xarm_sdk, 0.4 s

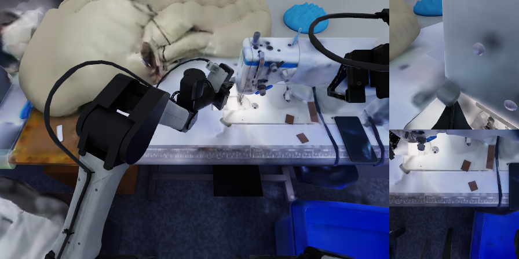R 275 -270 317, 45 2 -89, 2 -100 -1, 98. L 523 -112 57, 62 -76 -20, -77 -64 3, 0. Camera 48 2 571, 51 1 -86, 1 -100 0
right.set_servo_cartesian([274.8, -269.6, 317.0, -179.3, -26.8, 0.9])
right.set_gripper_position(850)
left.set_servo_cartesian([523.4, -111.7, 56.9, 172.2, -78.1, -42.5])
left.set_gripper_position(0)

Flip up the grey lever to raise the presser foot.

right.set_servo_cartesian([274.8, -269.6, 317.0, -179.3, -26.9, 0.9])
left.set_servo_cartesian([525.2, -109.6, 84.1, 176.8, -80.5, -47.2])
